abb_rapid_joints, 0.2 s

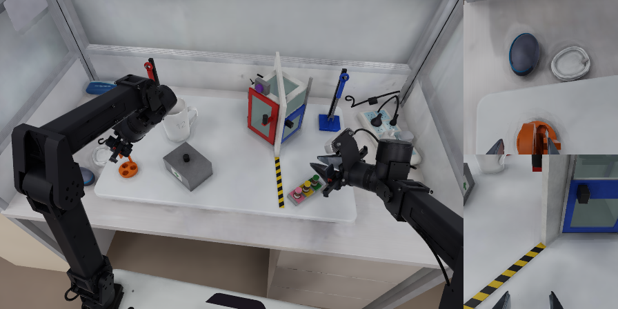R joints 5 82 47 0 -43 -28, 367 -156 111, 52 73 -43, 81 -58 0, 28. L joints -10 101 88 -81 -44 -100, 329 365 123, 3 69 -73, 100 -5 0, 29. Camera -110 -37 710, 61 13 -78, 18 -98 -2
T_ROB_R: MoveAbsJ [5.0,81.8,47.0,-0.3,-43.4,-27.6], vmax, fine, tool0;
T_ROB_R: g_MoveTo 27.8;
T_ROB_L: MoveAbsJ [-10.1,101.0,88.0,-81.4,-43.6,-99.8], vmax, fine, tool0;
T_ROB_L: g_MoveTo 29.3;

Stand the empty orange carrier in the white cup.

T_ROB_R: g_MoveTo 27.7;
T_ROB_L: MoveAbsJ [-9.9,100.6,87.2,-79.8,-44.0,-98.6], vmax, fine, tool0;
T_ROB_L: g_MoveTo 28.3;
